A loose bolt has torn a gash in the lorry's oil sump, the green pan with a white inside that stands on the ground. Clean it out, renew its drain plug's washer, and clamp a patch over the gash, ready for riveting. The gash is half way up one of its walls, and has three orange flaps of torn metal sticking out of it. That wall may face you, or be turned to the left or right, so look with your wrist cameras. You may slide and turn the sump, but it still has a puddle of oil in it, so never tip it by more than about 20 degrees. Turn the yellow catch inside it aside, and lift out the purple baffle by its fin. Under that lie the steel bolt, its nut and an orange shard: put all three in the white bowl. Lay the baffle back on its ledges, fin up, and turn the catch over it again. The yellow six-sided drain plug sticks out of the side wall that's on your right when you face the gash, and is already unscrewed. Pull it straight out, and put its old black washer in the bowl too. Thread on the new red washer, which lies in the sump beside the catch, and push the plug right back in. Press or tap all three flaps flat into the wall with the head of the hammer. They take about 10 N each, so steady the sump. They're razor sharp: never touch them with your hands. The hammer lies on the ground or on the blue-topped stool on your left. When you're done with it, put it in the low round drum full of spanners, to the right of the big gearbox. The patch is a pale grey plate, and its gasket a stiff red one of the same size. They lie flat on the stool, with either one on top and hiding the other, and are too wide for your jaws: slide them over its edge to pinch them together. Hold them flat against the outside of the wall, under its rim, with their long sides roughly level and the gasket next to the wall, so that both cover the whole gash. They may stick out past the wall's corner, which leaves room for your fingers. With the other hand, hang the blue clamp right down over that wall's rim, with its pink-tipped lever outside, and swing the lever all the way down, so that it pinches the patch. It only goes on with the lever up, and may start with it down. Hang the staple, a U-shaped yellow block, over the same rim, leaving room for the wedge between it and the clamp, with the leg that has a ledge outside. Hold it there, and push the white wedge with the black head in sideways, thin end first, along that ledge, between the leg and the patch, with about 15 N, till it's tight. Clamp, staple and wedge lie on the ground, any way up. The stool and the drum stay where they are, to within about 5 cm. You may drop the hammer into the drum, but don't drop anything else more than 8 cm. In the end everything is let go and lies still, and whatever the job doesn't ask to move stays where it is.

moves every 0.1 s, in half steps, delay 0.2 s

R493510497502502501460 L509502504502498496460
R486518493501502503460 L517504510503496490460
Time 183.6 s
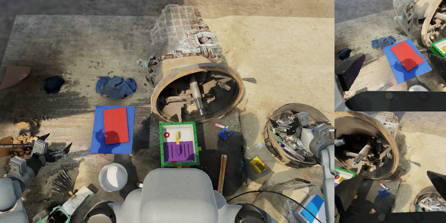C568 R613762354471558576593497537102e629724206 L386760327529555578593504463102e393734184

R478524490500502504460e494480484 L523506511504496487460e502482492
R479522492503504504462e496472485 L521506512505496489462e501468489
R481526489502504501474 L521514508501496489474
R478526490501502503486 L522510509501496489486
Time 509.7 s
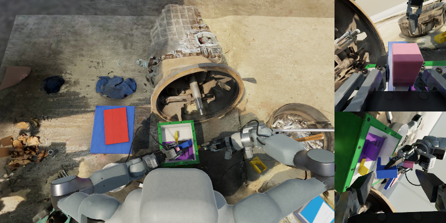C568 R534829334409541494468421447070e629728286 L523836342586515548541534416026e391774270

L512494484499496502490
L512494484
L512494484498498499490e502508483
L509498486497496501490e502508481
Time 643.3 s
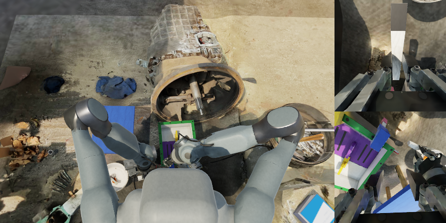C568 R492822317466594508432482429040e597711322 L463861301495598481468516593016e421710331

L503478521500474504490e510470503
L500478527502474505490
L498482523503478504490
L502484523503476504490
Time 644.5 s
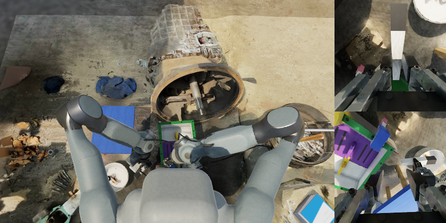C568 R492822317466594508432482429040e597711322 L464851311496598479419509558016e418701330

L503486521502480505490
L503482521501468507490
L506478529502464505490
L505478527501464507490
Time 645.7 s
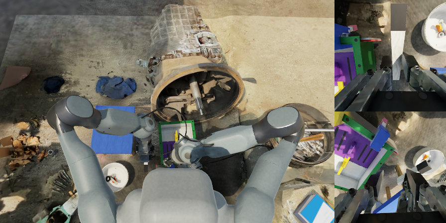C568 R492822317466594508432482429040e597711322 L467841321499596473401496489016e412697327

L516494512496466505490e487518496
L516496512496470505490e484522497
L514498507495478502490
L514500507497480501490
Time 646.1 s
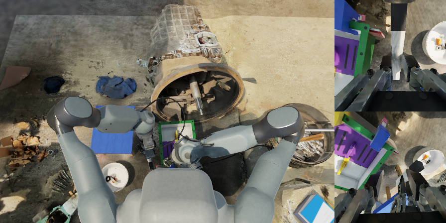C568 R492822317466594508432482429040e597711322 L469839323502595470407490465016e411699327

L511500505497478501490
L512500503495480502490
L509500504496486503490
L511500505497488501490
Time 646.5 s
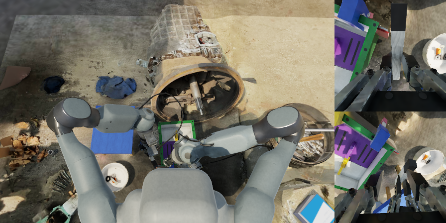C568 R492822317466594508432482429040e597711322 L472839324505594467414488451016e410702327

L513500502497486501490
L509502504497484501490
L510500503496486500490
L509500504497486501490
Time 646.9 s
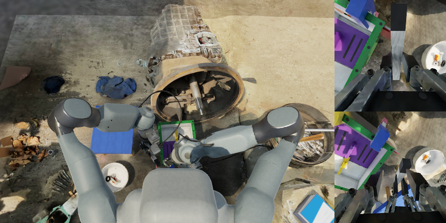C568 R492822317466594508432482429040e597711322 L474840325508594466419486443016e410703327

L511500505497486501490e490516497
L510500503496486500490e488518497
L513502502496484500490
L512502503497484501490
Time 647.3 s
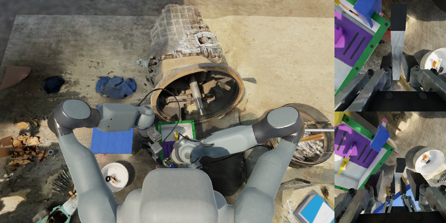C568 R492822317466594508432482429040e597711322 L475840325510593464426483435016e409706327

L510500503497486501490
L507500503497492501490
L504500502
hold
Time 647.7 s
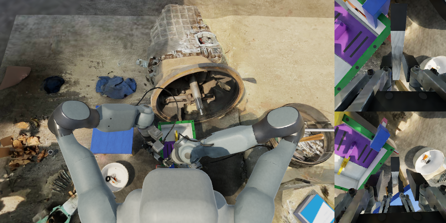C568 R492822317466594508432482429040e597711322 L477840326513592463432481429016e408707326

hold
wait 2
R492520503
R487534505
R488540501
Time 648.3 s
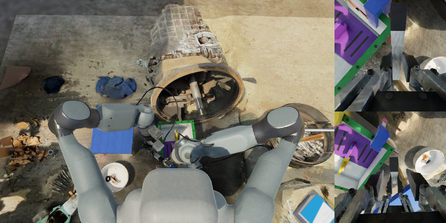C568 R491823317466594509432482429040e596712323 L477840326513592463432481429016e408708326

R495524502
R497520501e500520500
R496520503502500501500e500522500
R496520500
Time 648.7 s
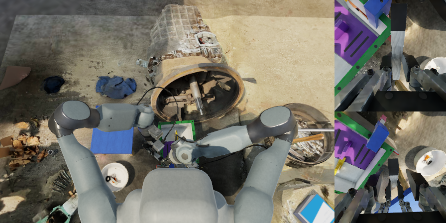C568 R489829318466594508432482429040e593716324 L477840326513592463432481429016e409708326

R496518500
R497516501
R497516501
R497516501
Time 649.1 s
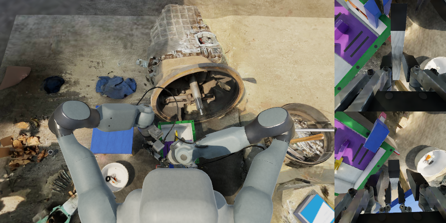C568 R487832318465593509432482429040e592719325 L477840326513592463432481429016e409708326

R498514499
R500508500
R501504498
R501504498
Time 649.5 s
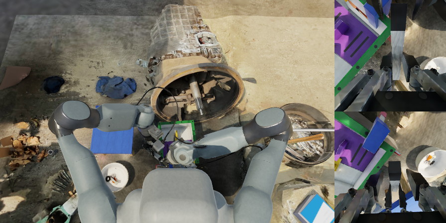C568 R487834319465593509432482429040e591720325 L477840326513592463432481429016e409708326

R501502498
R503502499
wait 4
R501500498500500500460
R501500498500500500460
R500500500500500500472
R500500500500500500481
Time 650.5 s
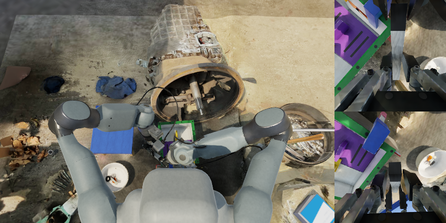C568 R487835319465593509432482429019e591720325 L477840326513592463432481429016e409708326

R500500500500500500481
R500500500500500500481
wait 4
L500500500500500500525
L500500500500500500525
L500500500500500500521
L500500500500500500507
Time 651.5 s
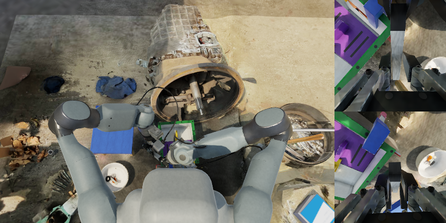C568 R487835319465593509432482429019e591720325 L477840326513592463432481429036e409708326

hold
hold
hold
hold
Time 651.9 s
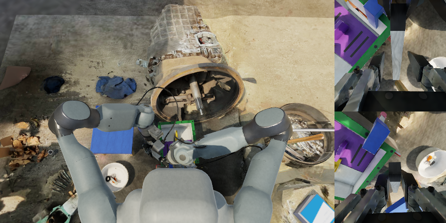C568 R487835319465593509432482429019e591720325 L477840326513592463432481429040e408707326

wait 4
L499488506
L497478510
L497470516
L495470515
L498470514
L498472514
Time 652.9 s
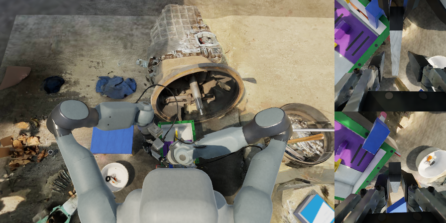C568 R487835319465593509432482429019e591720325 L477835327512592463432480429040e407705326

L497472516e481492489
L497482512e485498490
R510502503502502501490 L506492505504494497500
R522504506504506500490 L509496500503492499500
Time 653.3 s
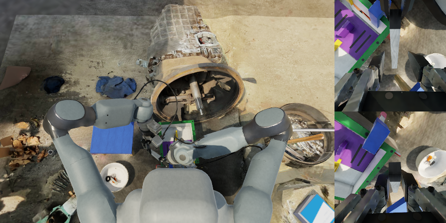C568 R487835319465593509432482429019e592720324 L476830329513592463433481429040e405703324

R530506503504508500490 L512494499501492498500
R526504501504506500490 L514496502502492496500
R528504502504506500490 L513496502504490497500
R526502501504506500490 L514496498503490499500
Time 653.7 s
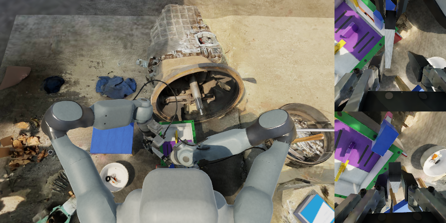C568 R493835321466593515429485432019e596720322 L479830329517592465437483424040e404703324

R528504502504506500490 L515496496501492498500
R525504503504506502490e529510481 L513496500501492498500
R527504504504506500490e530510479 L512500499501492498500
R527504504504506500490 L515504496502492496500
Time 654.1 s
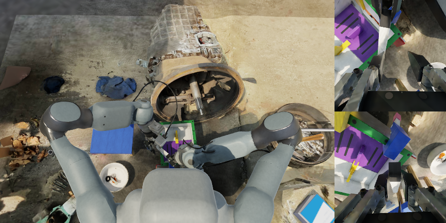C568 R498836322467592519426487434019e600721320 L482829329519592467441484421040e403703323

R523502502504506502490 L513504495502492496500
R528504502504506500490 L512504493501492498500
R527504504504506500490 L515504496501490498500
R527504504504506500490 L516504494501490498500
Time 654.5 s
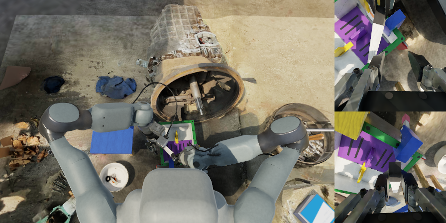C568 R504837324468591525423490437019e605722316 L485830328523592469446486417040e402705322

R527504504504506500490 L513504495501492498500
R526504501504506500490 L514504494501492498500e487518494
R528504502504506500490 L513504495501492498500e487520494
R525504503504506500490 L514504494502492496500
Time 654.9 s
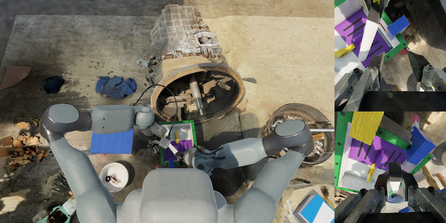C568 R510838326469590530420493440019e609722312 L488831327526592472451487414040e401707322

R527504504504508500490e523510475 L515504496502490496500
R527504504504506500490e526510475 L514504494501490498500
R525504503504506502490 L513504495501492498500
R524504505504506502490 L514504494501492498500
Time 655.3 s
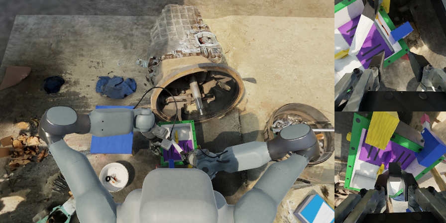C568 R515839327471589534418495444019e613723309 L491832326529592474456489411040e399709321

R525506503504506500490 L513506495501492498500
R525504503504506500490 L514504494501492498500
R525504503503506499490 L513504495503490499500
R527504504503506499490 L513504495501492498500
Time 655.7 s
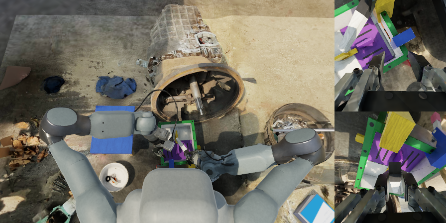C568 R521840329473588539415497448019e617723304 L494833325532592477462490408040e399712321

R526502506504504500490 L514504494501492498500
R529504505504504502490e522502473 L512504497501490498500
R526502506504504502490e522502473 L515504492501492498500
R528502507504504500490 L513504495501492498500
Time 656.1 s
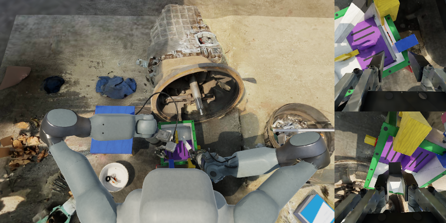C568 R527840331474587543413499450019e621723300 L498833324534592480467492406040e398714320

R525502508504504500490 L514504494502492496500
R526506506 L513504495502492496500e505496504
R527504509 L512504493501492498500e510492507
R530502512503500499490 L512504499502492501500
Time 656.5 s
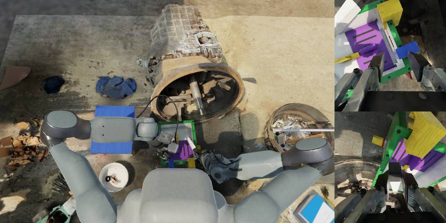C568 R532841332475586545412499452019e624722296 L501834322538591483473493404040e398716320

R530500512 L512504497503492499500
R529502509501498498490 L514504494501492498500
R530500512 L513504491501492498500e508498506
R530500512504498497490e518496471 L513504495501492498500e512494508
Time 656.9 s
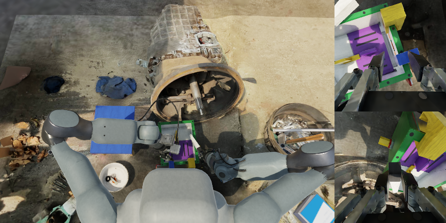C568 R538841334475585546413500451019e627720291 L504835321539591486479494402040e399716321

R530500512e517498468 L512504494501494498500
R529502509 L512504499503492499500
R528500511500496500490 L514506494501490498500
R529498514499492497490 L517504493501490498500e514496509
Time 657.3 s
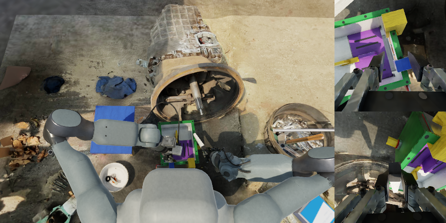C568 R543841335475585547413502450019e630718287 L506836321541591489484495401040e401716322

R531498515497490496490 L517506493501490498500e518490513
R530496517499490497490 L516504494503492499500
R532496516499492497490 L513506495503492499500
R532496513499492497490 L515504492502492496500
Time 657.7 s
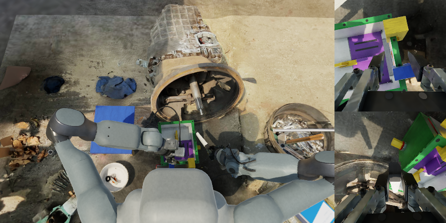C568 R548840338473586544417502444019e632715282 L510837320543590493492497400040e403717323

R529496514499492497490 L515504492501492498500e515496510
R527496513497488496490 L520506492501488498500e523496513
R526494515495486496490 L523506493504488497500
R527494517495486497490 L523508489502486496500
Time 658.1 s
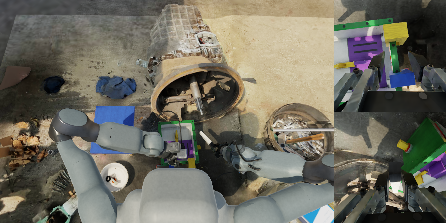C568 R553840339471587540422502437019e634712278 L514837319545589498499498400040e405720324

R528494516496484498490e506494483 L527508486502486496500
R524496514497490496490e505498485 L520506490502490496500e523504511
R524494516495488496490 L511502492e524484514
R520490514493478497490 L496502503
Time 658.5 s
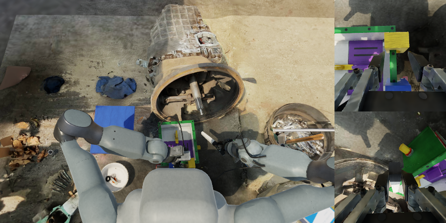C568 R559839341469589534429502430019e635710276 L519839316548588503509499400040e407723325

R530488521493478497490 L496500505
R530490521494478495490 L498500504
R531492519492478494490 L498500504e515478510
R527490517491478496490 L498500504e519476511
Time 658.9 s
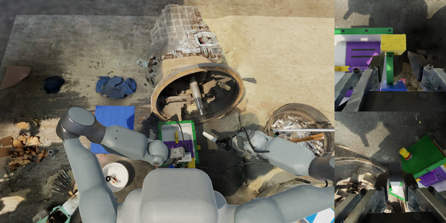C568 R563837343466591523442499419019e634708277 L519839316548588503509499400040e410721326

R531490519493476497490 L497500505
R531492519493476497490
R527494517494480495490
R527494513493474497490
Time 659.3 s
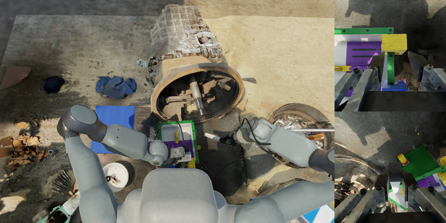C568 R568835345466594509459494409019e632704283 L519839316547588504509499400040e412719328

R528496507492468498490 Le516482508
R525500512496482498490e491500518 Le516480508
R521506503497482501490e494508513 L498500504
R517512488494472504490
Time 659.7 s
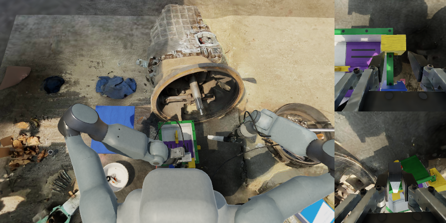C568 R573835346466594499474490404019e629703288 L519839316547588504509499400040e412718328

R516510494496478503490
R509514491500488504490
R502518481500492504490
R501520476499492506490
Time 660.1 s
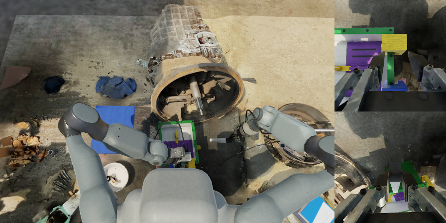C568 R575837344464593492490488401019e628704290 L519839316547588504509499400040e413717328

R500520478501492507490
R502522477501492507490 Le509490504
R501520476501492507490 Le509488504
R501514485500496504490
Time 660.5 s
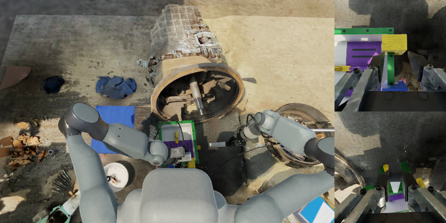C568 R574841339460591490497488401019e629706290 L519839316548588503509499400040e413716329

R498514486502498505490
R494516484503498508490
R493518477501500507490
R493520477502500505490
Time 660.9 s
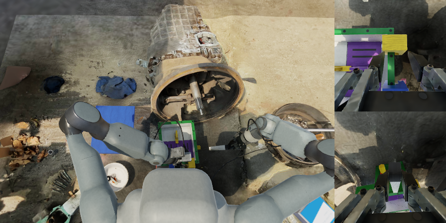C568 R574844336456589490500489401019e629708288 L519839316547588504509499400040e414715329

R492518476503498508490
R491518473502498510490e508518484
R492520476501498507490
R492518480504500506490
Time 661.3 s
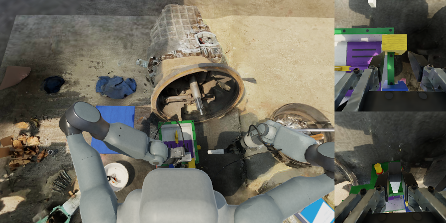C568 R572848331451587492502491400019e630710286 L519839316547588504509499400040e414715329

R491516482503500508490
R491516478503498508490
R493518479503498508490
R493518477501500507490
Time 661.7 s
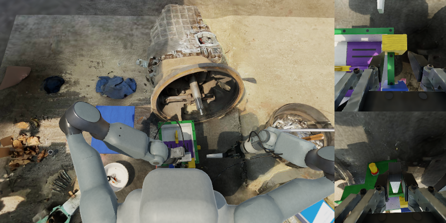C568 R570851327447585493503494400019e631713285 L519839316547588504509499400040e414715329

R496520476501500507490
R493520479503500508490
R495520478504500506490
R497518479502500505490
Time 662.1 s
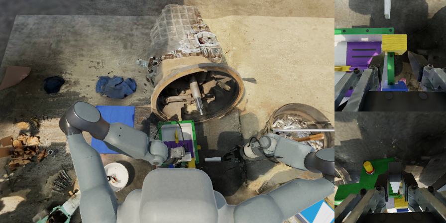C568 R568855323442581495503496400019e632716284 L519839316547588504509499400040e414715329

R498512486
R492508494501500503490
R484506497
R482506496
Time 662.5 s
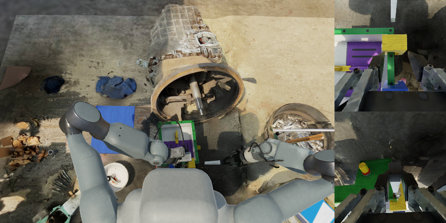C568 R568858320440580496503497400019e632718284 L519839316547588504509499400040e414715329

R480506495501498503490e499514497
R480506495e499514497
R486504498
R487504498501500503490
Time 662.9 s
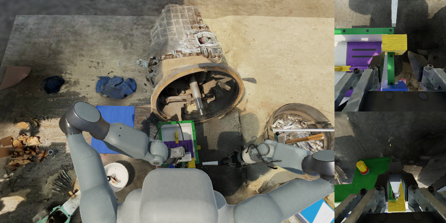C568 R565859319439579496504498400019e631719284 L519839316547588504509499400040e414715329

R485502499
R488504497
R487502498
R487502498
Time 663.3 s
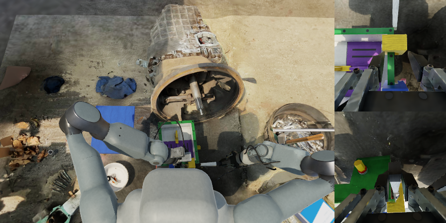C568 R563860319438578496504498400019e631721284 L519839316547588504509499400040e414715329

R486502498501498503490
R487504498
R489504499
R491502500
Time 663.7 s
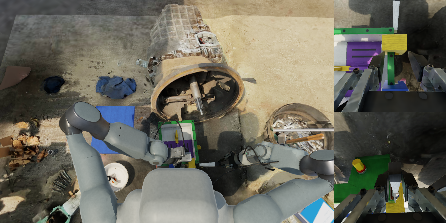C568 R561861318438578496505499400019e630721285 L519839316547588504509499400040e414715329

R489502499501500503490
R487504498
R487502498
R495500502
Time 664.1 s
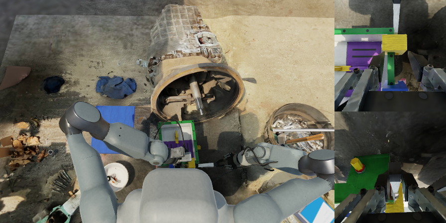C568 R559862317437577496505499400019e630722286 L519839316547588504509499400040e414715329

R497500501
R496500500
R496498503
R496498503
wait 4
L508508502499500502531
L514516502499500502531
